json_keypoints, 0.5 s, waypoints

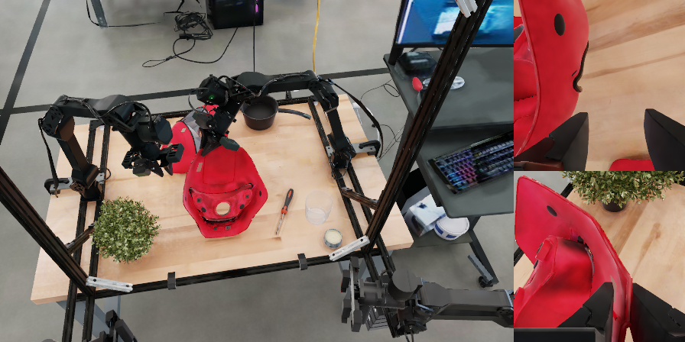R -101 41 286, -39 60 -70, 87 48 -7, 6. L -153 154 274, -11 -31 -94, 29 90 -33, 27. Camera -888 5 1172, 61 -10 -79, -16 -99 0
{"right": {"points": [-54.2, -30.7, 369.5, -112.1, 35.1, 286.4, -89.0, 47.8, 284.6]}, "left": {"points": [-139.2, 192.0, 386.9, -146.2, 175.4, 265.9, -159.6, 133.5, 281.5]}}

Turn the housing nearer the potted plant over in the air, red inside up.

{"right": {"points": [4.0, -4.4, 343.9, -60.7, 57.0, 262.9, -43.0, 62.0, 255.1]}, "left": {"points": [-139.2, 192.1, 386.9, -146.4, 175.0, 266.1, -159.5, 133.8, 281.5]}}
